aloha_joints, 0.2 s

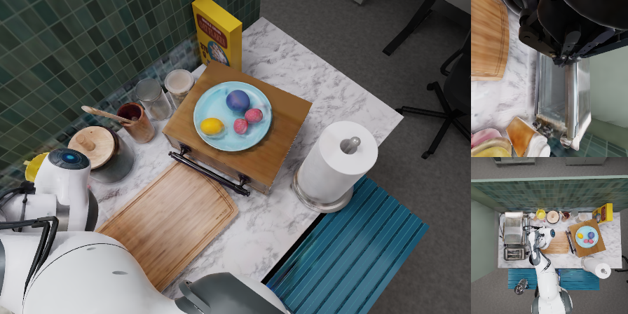R joints 1 13 10 -120 58 127 -28, 558 285 203, 1 72 -69, -2 69 72, 0. Camera 207 -92 938, 26 -24 -94, -71 -70 -1
[0.013, 0.233, 0.182, -2.098, 1.010, 2.223, -0.485, 0.00]

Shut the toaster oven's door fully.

[-0.003, 0.198, 0.170, -2.119, 1.005, 2.182, -0.472, 0.47]
